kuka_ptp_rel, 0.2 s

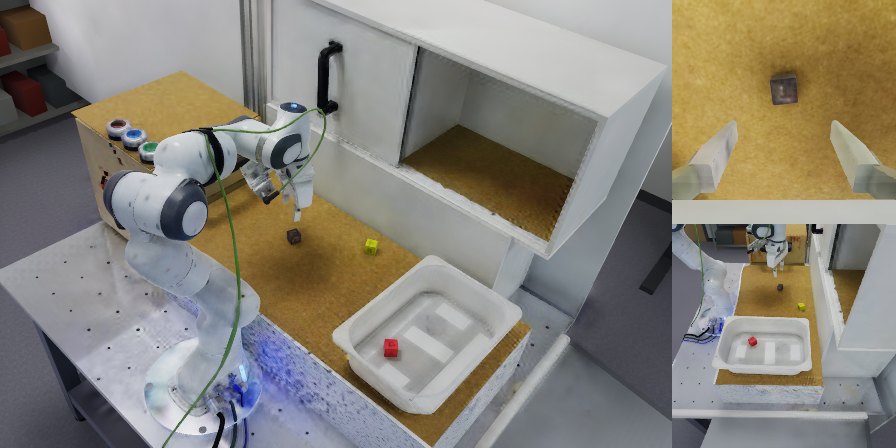R joints 3 -33 12 -146 7 113 79, 356 107 125, 0 0 -100, -39 -92 0, 79. Camera -558 -834 1202, 58 49 -65, 68 -73 6

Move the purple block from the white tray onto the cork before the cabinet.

END
